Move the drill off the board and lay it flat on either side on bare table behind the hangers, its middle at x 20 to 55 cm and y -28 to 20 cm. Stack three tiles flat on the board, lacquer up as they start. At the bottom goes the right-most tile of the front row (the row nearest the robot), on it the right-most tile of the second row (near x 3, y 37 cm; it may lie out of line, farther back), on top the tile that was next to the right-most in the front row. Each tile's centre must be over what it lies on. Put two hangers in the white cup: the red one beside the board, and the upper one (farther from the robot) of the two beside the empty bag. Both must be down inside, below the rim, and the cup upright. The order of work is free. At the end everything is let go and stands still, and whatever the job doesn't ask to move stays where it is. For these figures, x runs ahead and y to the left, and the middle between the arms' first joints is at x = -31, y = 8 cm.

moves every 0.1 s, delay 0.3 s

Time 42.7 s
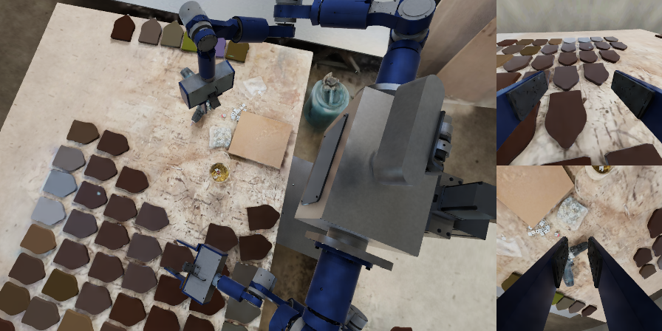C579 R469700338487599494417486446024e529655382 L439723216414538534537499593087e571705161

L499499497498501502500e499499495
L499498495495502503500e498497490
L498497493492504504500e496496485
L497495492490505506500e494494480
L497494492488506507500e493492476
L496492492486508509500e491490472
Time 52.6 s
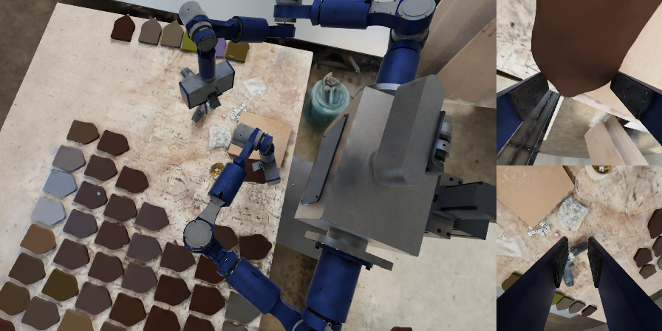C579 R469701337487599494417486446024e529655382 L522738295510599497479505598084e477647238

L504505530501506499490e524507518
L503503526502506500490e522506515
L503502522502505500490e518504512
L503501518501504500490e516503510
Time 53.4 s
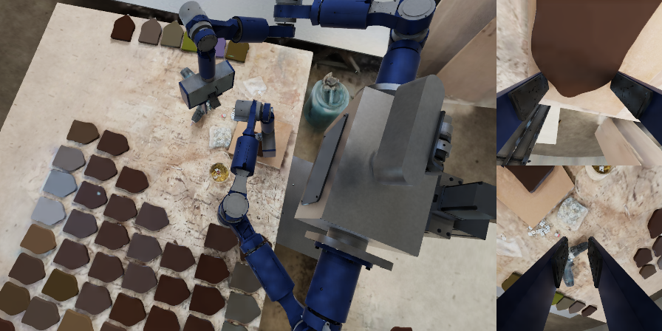C579 R469701337487599494417486446024e529655382 L524742318510599500497501600084e494652251

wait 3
L500504500
L500508500
L500507500
L500505500
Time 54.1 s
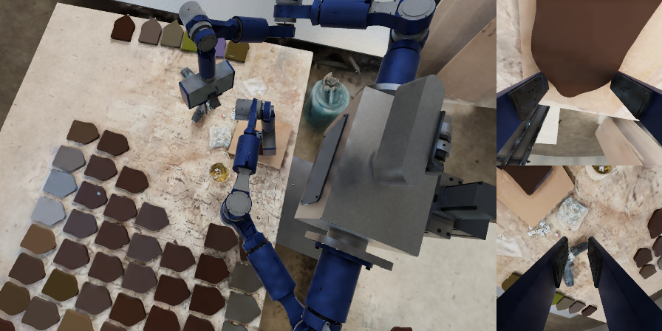C579 R469701337487599494417486446024e529655382 L524742319510599500497501600084e496652252

L500503500500500500514
hold
hold
hold
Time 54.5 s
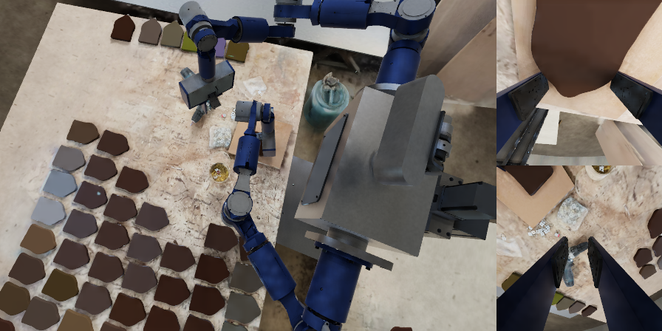C579 R469701337487599494417486446024e529655382 L524745319511599500496501600084e496654252

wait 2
L504488500
L508477500
L506465501
L502457500
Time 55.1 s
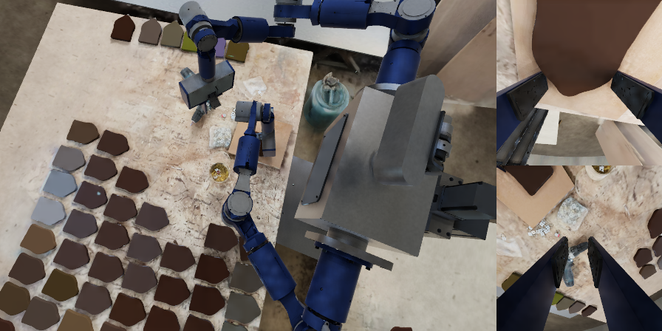C579 R469701337487599494417486446024e529655382 L524743319511599500497501600086e496652252

L500455500
L499455501
L500461501
L500468500
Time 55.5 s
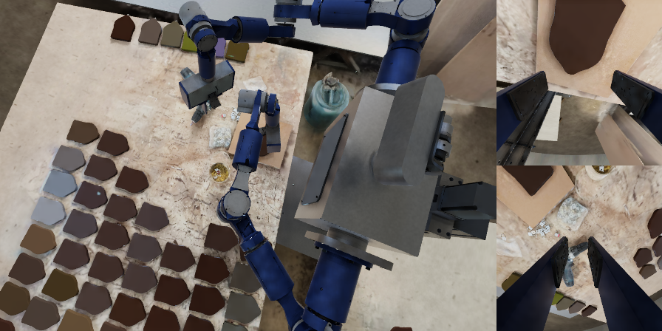C579 R469701337487599494417486446024e529655382 L526726319511599500497501600086e494643252

L499484500
L499497500
hold
hold
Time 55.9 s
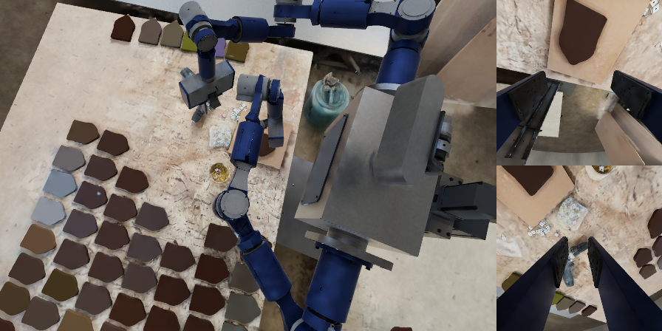C579 R469701337487599494417486446024e529655382 L526712319511599500497500600086e493636252

L497500498e497500498
L489502494e490500494
L477505489500500501500e481501488
L466508482500501502500e474502481
L458511474500501503500e467503474
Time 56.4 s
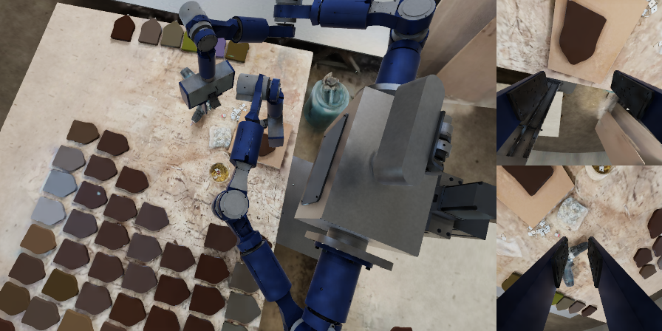C579 R469701337487599494417486446024e529655382 L525713318511599500497501600086e491636250

L453514467e463504467
L451517459499501502500e462505460
L452519450499501503500e462507454
L456521444499501502500e464509447
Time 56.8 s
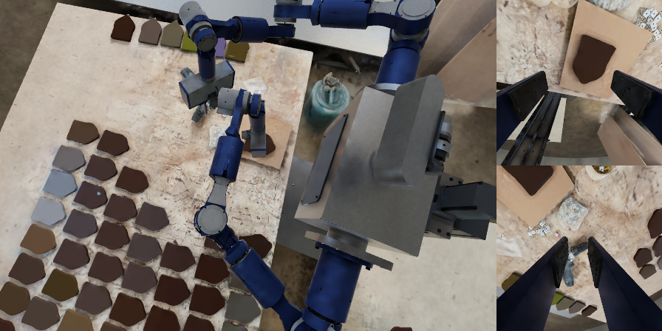C579 R469701337487599494417486446024e529655382 L510717309508600500498501600086e480637242

L461522438499502501500e468511441
L469523433499502500500e472512436
L477522431499502499500e479512434
L486520431499502499500e485512433
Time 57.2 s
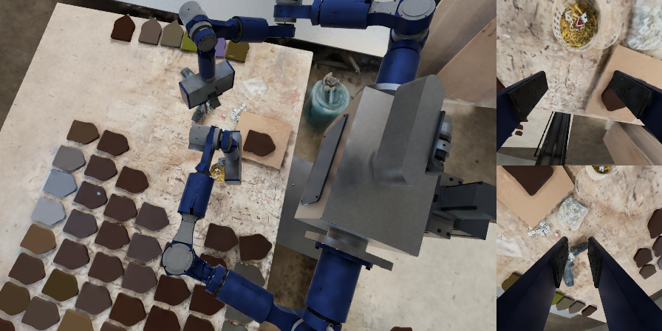C579 R469701337487599494417486446024e529655382 L489727283504600498502502600086e464641218

L495518433500502498500e492511434
L503515437501502497500e498510436
L509512443501502498500e503509442
L513510450501502498500e507508449
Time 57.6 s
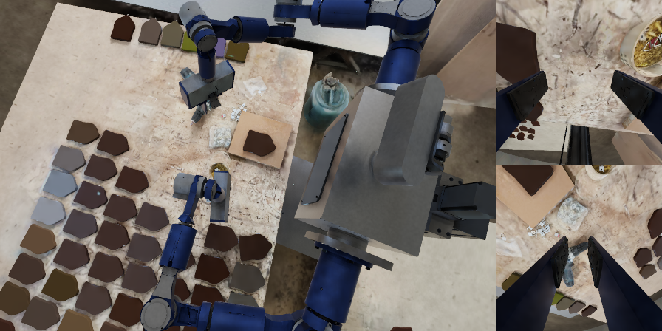C579 R469701337487599494417486446024e529655382 L483735256505600496505503600086e457645193

L514507459501501497500e509506457
L513504468e509504465
L511502478501501499500e507503475
L507501488e505501485
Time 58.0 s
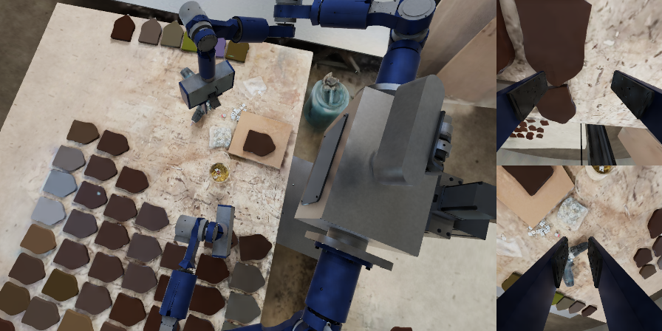C579 R469701337487599494417486446024e529655382 L488740231510600498509501600086e458649168

L502500495e502500494
hold
hold
hold
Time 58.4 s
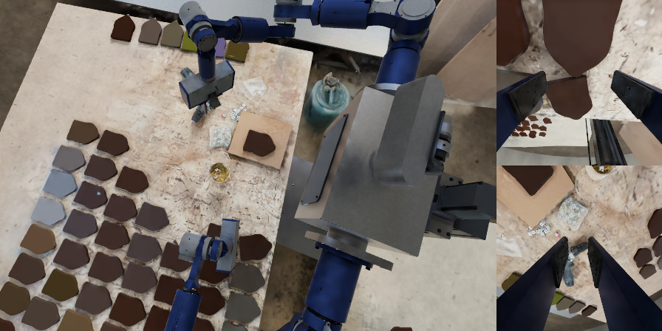C579 R469701337487599494417486446024e529655382 L491740225511599499510500599086e460650160

hold
L499506500500498500500
L499512499
L499512498500498499500
L500512499
L500513499
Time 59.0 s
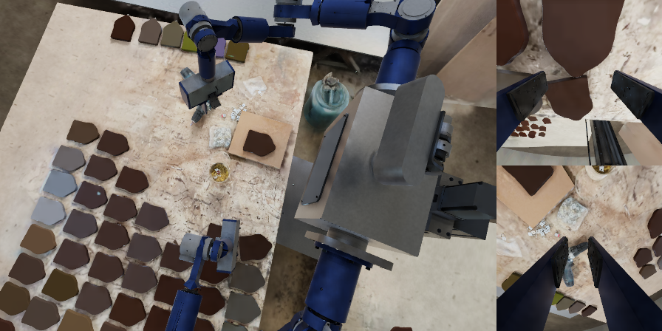C579 R469701337487599494417486446024e529655382 L491743224511599499509500600086e461651160

L500509499
L497506501500497500500
L495506503500493500500
L493504504500490500500
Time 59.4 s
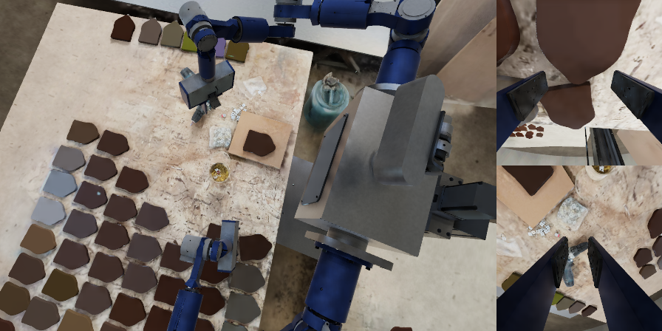C579 R469701337487599494417486446024e529655382 L491748224511599499507500600086e461653159

L492502505500489500500
L493501504500492500500
L495500502500494500500
L498500501500496500500
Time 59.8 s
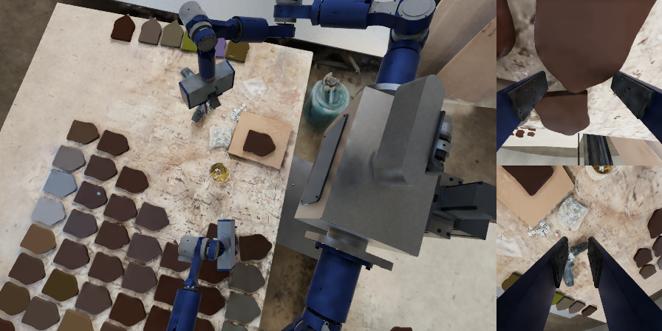C579 R469701337487599494417486446024e529655382 L488749226511599500494500600086e462654159

hold
L500500500500500500460
L500500500500500500460
L500500500500500500460
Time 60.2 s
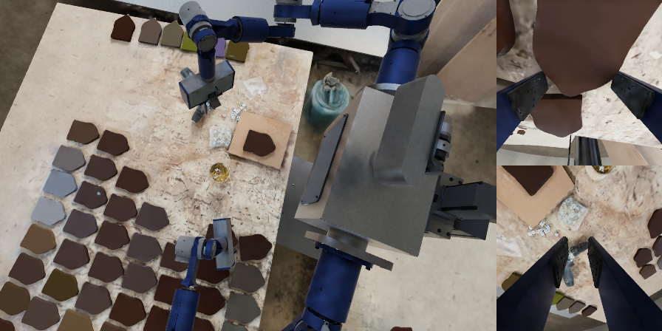C579 R469701337487599494417486446024e529655382 L487750226511599501489500599086e462654159

L500500500500500500460
L500500500500500500460
L500491500
L500481500
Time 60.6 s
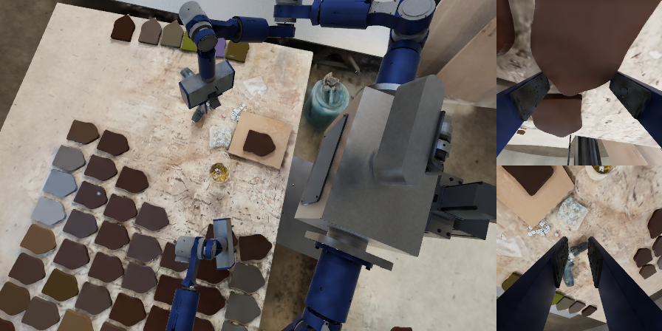C579 R469701337487599494417486446024e529655382 L487750226511599501489500599082e462654158

L499469501
L499460501
L499454500
L499451500
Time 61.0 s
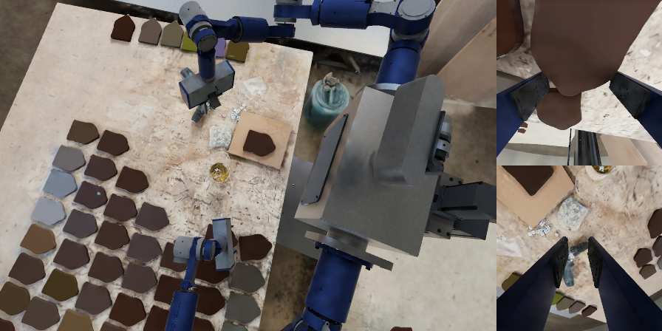C579 R469701337487599494417486446024e529655382 L487742226512599501488500599082e461650158

L499457501
L499463501
L500480500
L500496500
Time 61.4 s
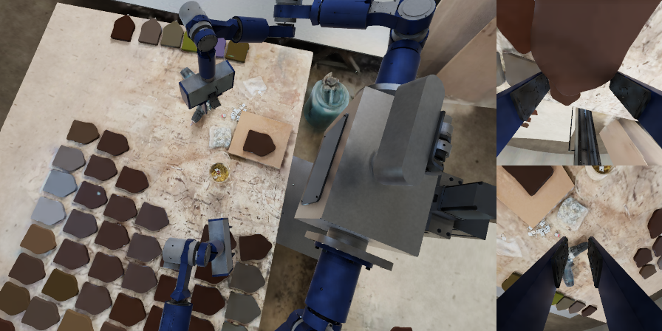C579 R469701337487599494417486446024e529655382 L487722226512599501488500599082e460642157

hold
hold
L499500502e499500503
L497501509e496500511
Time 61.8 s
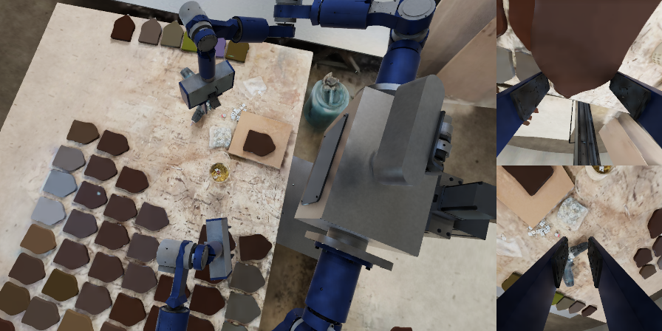C579 R469701337487599494417486446024e529655382 L487717227511599501488500599082e460638159

L496504518499500499490e493500522
L496506527498501499490e490500534
L496507535498501499490e490501543
L498509543498501499490e492502550
L501511549498501499490e495503558
L505513555498501499490e500504563
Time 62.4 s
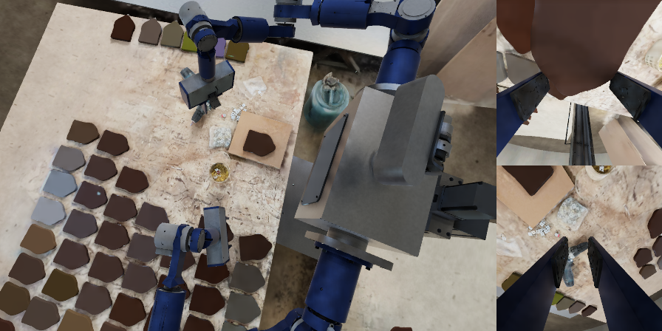C579 R469701337487599494417486446024e529655382 L484719238512599499488502599082e457638171

L511515559498502499490e506506568
L517515562498502499490e512508570
L523515564e520508570
L529515563500502501490e526508567
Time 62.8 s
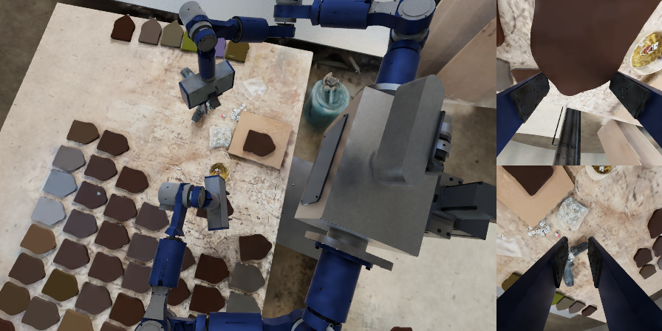C579 R469701337487599494417486446024e529655382 L485725261513599496489506599082e457640196

L534514561500503501490e533509564
L539512558501503501490e538509559
L542510554502502501490e540508551
L543508548502502501490e541508544
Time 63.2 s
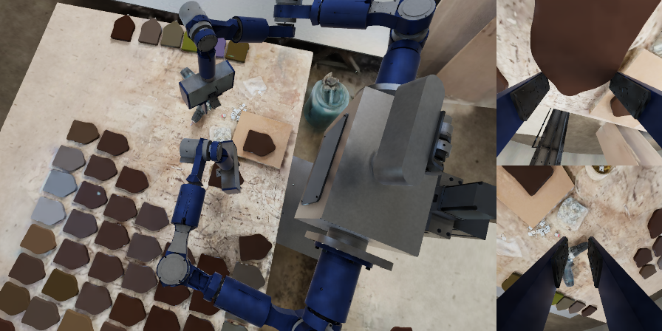C579 R469701337487599494417486446024e529655382 L496731289513599495491506599082e467644224

L541505541502502501490e540506537
L538503534502502500490e536505529
L532502527502502500490e530504521
L525501519e522503514
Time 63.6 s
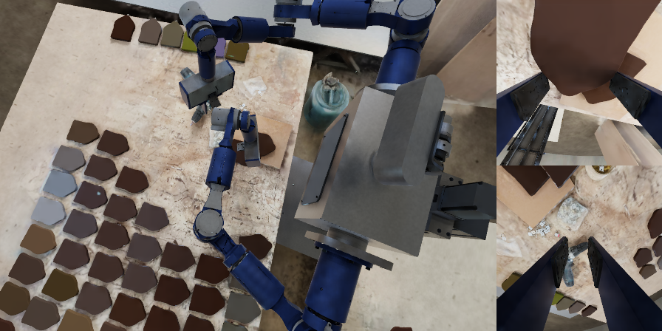C579 R469701337487599494417486446024e529655382 L514735310511599498493503600082e483647244

L514500510501501500490e512501507
L506500503e502500501
hold
hold
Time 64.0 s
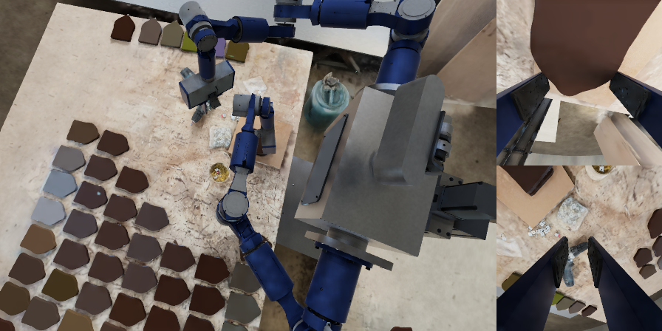C579 R469701337487599494417486446024e529655382 L525735319511599500496500600082e494648252

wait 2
L500506500
L500511500
L500512500
L500512500
L500510500
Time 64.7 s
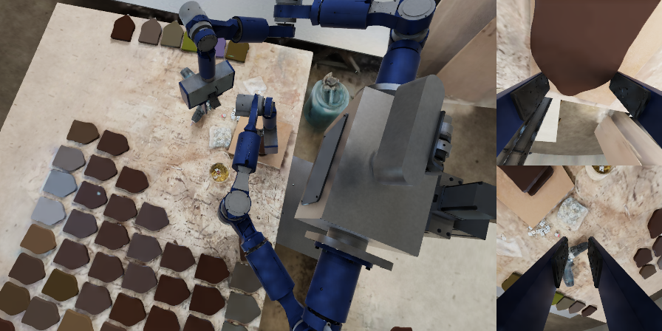C579 R469701337487599494417486446024e529655382 L525737319511599500496501600082e495649252

L500507500
L501503500500500500514
L501501500500500500506
hold
